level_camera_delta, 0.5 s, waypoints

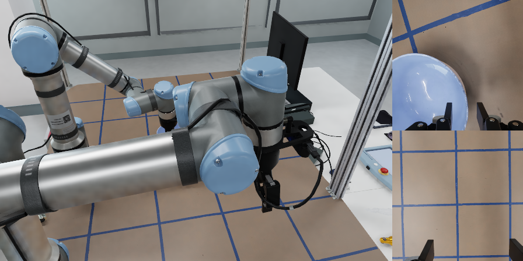R 142 520 458, 10 100 1, 19 -1 -98, 88. L -117 828 1065, 1 97 26, -5 26 -96, 32. Camera 915, 0 59 81, 100 0 0

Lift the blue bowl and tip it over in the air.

L500526506499499500497
